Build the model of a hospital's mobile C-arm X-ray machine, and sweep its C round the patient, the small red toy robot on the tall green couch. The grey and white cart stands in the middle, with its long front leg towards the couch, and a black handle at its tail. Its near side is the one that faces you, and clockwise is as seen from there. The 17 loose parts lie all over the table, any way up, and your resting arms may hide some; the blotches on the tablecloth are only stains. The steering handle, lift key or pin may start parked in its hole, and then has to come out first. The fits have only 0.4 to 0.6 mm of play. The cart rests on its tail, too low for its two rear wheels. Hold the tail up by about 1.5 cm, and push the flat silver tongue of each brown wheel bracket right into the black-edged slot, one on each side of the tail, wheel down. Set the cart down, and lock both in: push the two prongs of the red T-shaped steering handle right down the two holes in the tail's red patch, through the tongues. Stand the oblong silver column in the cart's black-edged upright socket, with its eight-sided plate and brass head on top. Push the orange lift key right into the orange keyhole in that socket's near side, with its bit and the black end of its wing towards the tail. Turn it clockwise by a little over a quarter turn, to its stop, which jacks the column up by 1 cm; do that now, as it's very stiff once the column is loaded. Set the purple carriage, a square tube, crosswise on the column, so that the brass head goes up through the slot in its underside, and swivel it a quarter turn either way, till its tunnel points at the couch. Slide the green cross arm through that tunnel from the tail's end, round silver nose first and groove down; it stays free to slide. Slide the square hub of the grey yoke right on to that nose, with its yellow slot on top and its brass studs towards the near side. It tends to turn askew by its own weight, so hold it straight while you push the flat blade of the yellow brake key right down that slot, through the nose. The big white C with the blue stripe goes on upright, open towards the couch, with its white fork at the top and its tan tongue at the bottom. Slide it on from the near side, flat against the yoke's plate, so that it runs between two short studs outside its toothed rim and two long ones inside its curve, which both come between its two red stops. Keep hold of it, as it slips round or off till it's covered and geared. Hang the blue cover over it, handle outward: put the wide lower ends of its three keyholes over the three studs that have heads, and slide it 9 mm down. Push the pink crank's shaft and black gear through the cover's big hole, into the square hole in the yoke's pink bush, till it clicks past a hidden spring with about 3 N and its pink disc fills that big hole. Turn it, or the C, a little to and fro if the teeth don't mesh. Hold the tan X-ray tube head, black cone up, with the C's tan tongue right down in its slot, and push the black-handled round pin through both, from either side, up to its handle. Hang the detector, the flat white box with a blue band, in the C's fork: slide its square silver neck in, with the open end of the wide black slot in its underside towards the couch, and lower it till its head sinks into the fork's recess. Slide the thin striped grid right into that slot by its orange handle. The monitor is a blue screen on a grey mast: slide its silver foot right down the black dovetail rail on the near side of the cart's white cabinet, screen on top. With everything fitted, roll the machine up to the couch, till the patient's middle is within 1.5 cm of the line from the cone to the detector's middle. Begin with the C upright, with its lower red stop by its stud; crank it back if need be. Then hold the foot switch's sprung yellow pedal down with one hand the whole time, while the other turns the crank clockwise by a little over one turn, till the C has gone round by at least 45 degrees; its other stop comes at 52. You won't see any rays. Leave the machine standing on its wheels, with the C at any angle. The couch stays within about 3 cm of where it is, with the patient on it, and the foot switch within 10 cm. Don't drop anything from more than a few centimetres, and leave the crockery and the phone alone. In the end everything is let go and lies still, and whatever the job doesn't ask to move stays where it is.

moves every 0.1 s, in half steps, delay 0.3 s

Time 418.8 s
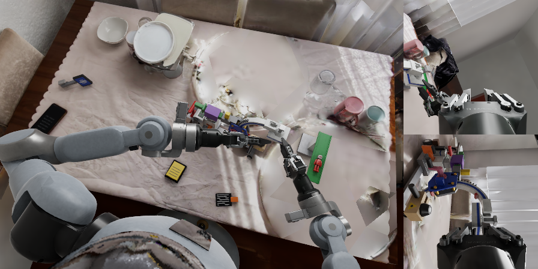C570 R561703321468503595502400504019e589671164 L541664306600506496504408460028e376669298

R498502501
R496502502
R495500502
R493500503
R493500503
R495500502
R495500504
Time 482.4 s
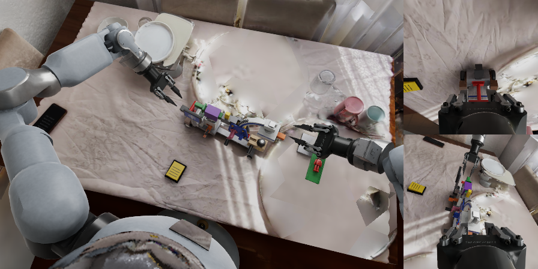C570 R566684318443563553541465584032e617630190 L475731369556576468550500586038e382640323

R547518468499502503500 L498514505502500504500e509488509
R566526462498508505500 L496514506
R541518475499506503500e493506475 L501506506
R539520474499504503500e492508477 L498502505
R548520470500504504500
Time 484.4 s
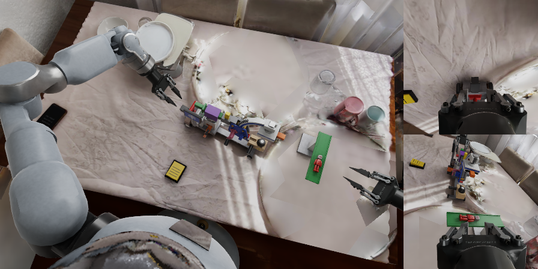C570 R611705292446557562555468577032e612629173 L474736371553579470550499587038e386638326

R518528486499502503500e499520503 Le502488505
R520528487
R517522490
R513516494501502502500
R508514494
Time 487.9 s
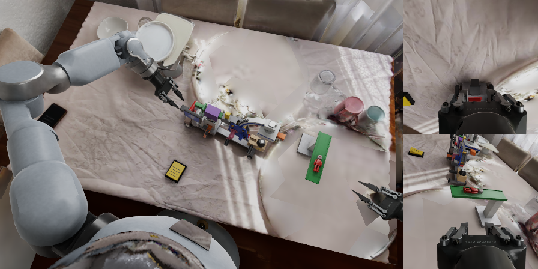C570 R622717285447557563558470576032e612634175 L476740370554579471549499587038e388638327

L507514490
L504512494
L506512493
L508514492
L508516492
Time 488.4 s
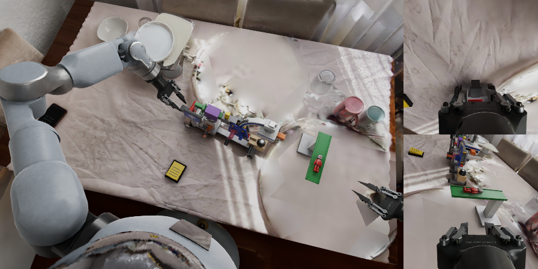C570 R622717285447557563558470576032e612634175 L478743369554579470550499587038e389639328

L506514493
L504512494
L502512495
L502508495
L501504497
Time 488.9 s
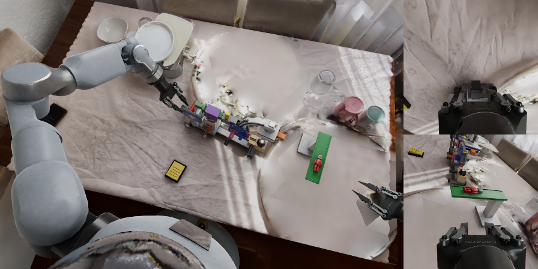C570 R622717285447557563558470576032e612634175 L480745368554579470550499587038e390641328

L499502498499500503462
L499502498499500503462
L499502498500500500474
L500502500500500500477
L502502499500500500477
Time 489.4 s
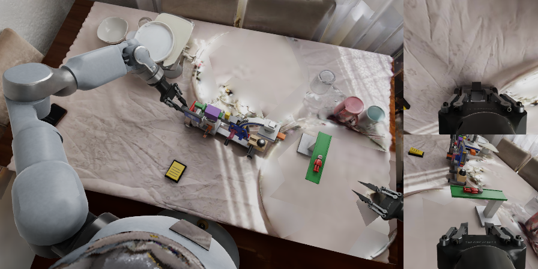C570 R622717285447557563558470576032e612634175 L480746367553579470550499587025e390641328

L502502499500500500477
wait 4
L504502498
L507502497
L512502492
L516502491
L519500489
L517500490
L519500489
L519500489
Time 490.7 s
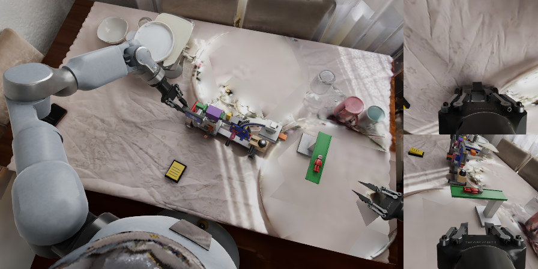C570 R622717285447557563558470576032e612634175 L482746366553579470550500587024e390641328

L519500489
L519500489
L519500489
L516500491
L516500491
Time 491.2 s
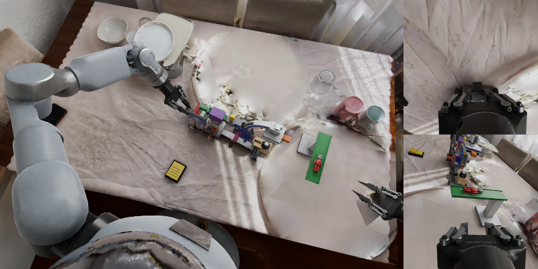C570 R622717285447557563558470576032e612634175 L485746365553579470549500587024e391641328

L516500491
L519500489
L519500489
L519500489
L516500491
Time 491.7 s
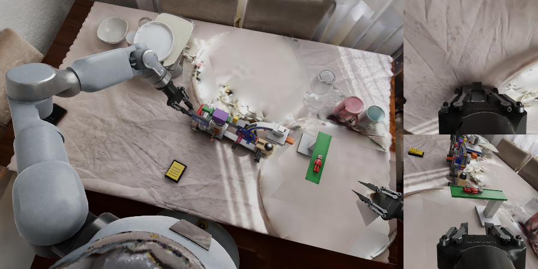C570 R622717285447557563558470576032e612634175 L488746363553579470549500587024e391641329

L516500491e510492507
L516500491e510492507
L517500490
L519500489
L519500489
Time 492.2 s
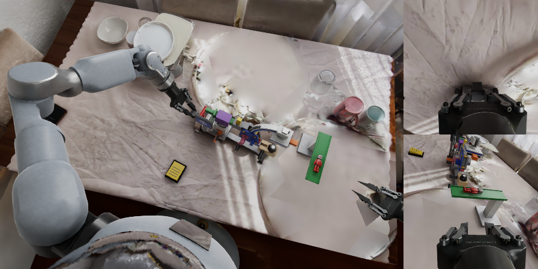C570 R622717285447557563558470576032e612634175 L490746361553579470549500587024e392641329

L514500492
L514500492
L516500491
L519500489
L519500489
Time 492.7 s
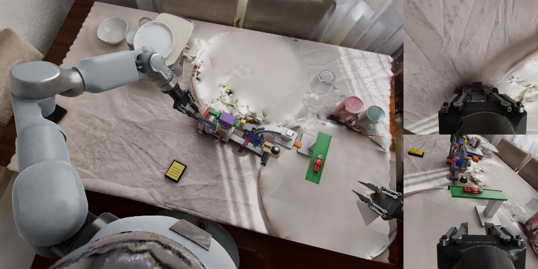C570 R622717285447557563558470576032e612634175 L493746360553579470549500587024e393641330

L517500490
L514500492
L514500492
L516500491
L517500490
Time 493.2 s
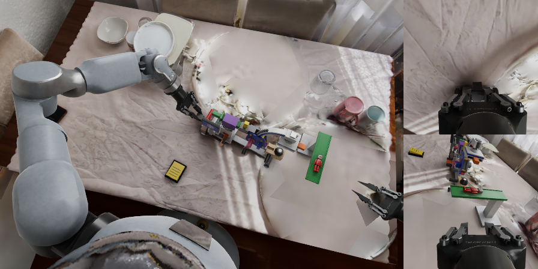C570 R622717285447557563558470576032e612634175 L496746358553579470550500587024e394641330

L519500489
L519500489
L514500492
L514500492498500501490
L514500492
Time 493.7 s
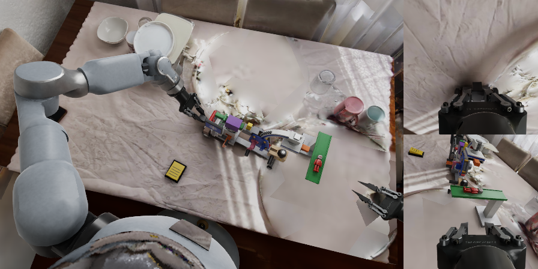C570 R622717285447557563558470576032e612634175 L499746356553579470550500587024e395641331

L517500490
L516500491
L517500490
L514500492
L514498492
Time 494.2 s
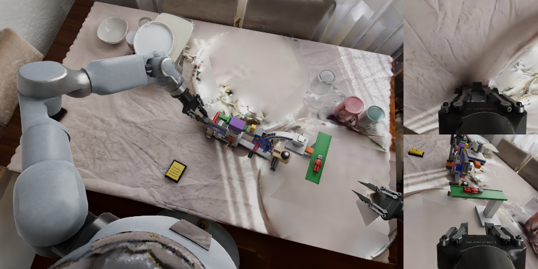C570 R622717285447557563558470576032e612634175 L502746355553579469550500587024e397642331

L514498492
L517500490
L519500489
L519500489
L514500492
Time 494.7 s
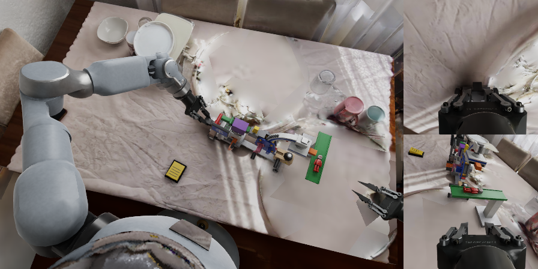C570 R622717285447557563558470576032e612634175 L505746353553579469549501587024e398642332

L512498492
L514500492
L517500490
L518498487
L517498488
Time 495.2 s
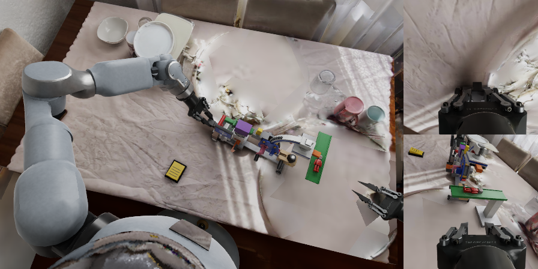C570 R622717285447557563558470576032e612634175 L508746352553579469549501587024e399643332

L514500492
L514500492
L516498491
L517498488
L518500487
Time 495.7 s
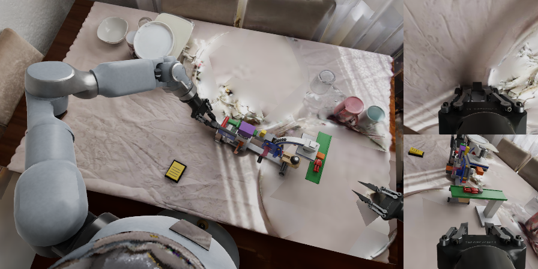C570 R622717285447557563558470576032e612634175 L510746350553579470549501587024e400643333

L518498487
L514498492
L514498492
L516498491
L518498487
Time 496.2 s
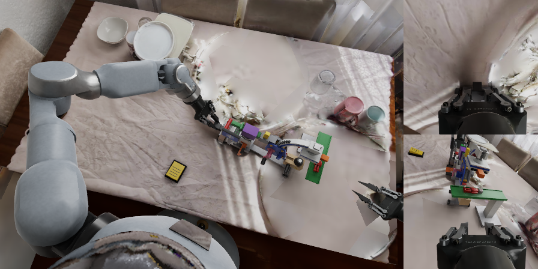C570 R622717285447557563558470576032e612634175 L513746348553579470549501587024e402644333

L518498487
L518498487
L516498491
L514498492
L515498489
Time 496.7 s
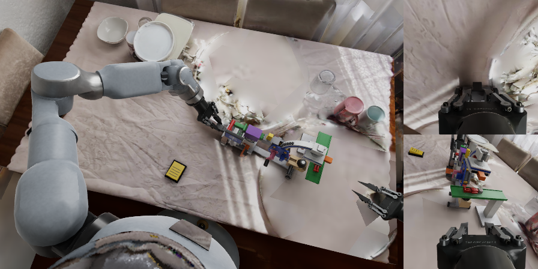C570 R622717285447557563558470576032e612634175 L516746347552580470549501587024e403644333

L518498487
L518498487
L518498487
L514498492
L516498491
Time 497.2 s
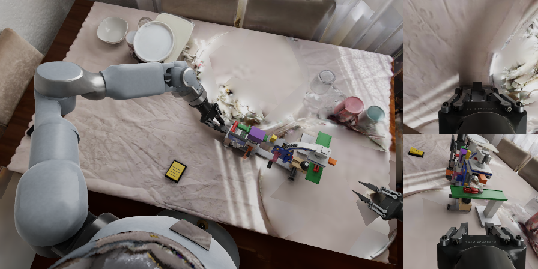C570 R622717285447557563558470576032e612634175 L519746345552580470549501587024e405645334

L515498489
L518498487
L517498488
L516498491
L514498492
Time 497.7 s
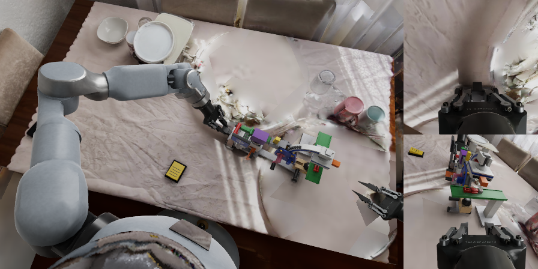C570 R622717285447557563558470576032e612634175 L522746344552580470549501587024e406645334

L510498493
L506498495
L505498496
L505498496
L503498497
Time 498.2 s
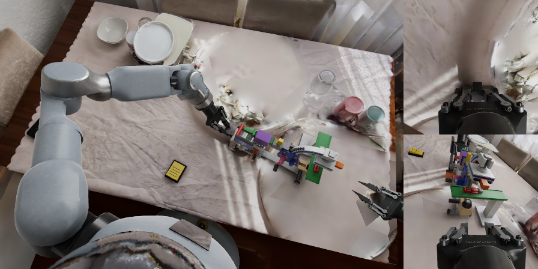C570 R622717285447557563558470576032e612634175 L524746342552580470550501587024e407646334

L503498497
L505498496
L505498496
L503498497500500500516
L503498497500500500516
L505498496500500500514
L503498497500500500505
L503498497
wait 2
